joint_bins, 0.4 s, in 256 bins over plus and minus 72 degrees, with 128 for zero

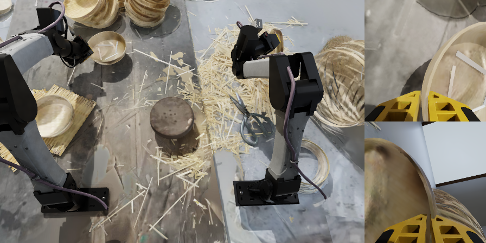R joints 7 134 80 46 71 -67, 537 -404 126, 43 -90 -5, -23 -16 96, 2. L joints 5 123 92 -27 11 -31, 532 325 67, 54 -14 -83, 42 -81 41, 4. Camera -17 -3 698, 37 -5 -93, -4 -100 3

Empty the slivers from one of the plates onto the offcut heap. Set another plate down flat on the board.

137 116 153 27 125 204 0 128 128 128 128 128 128 0
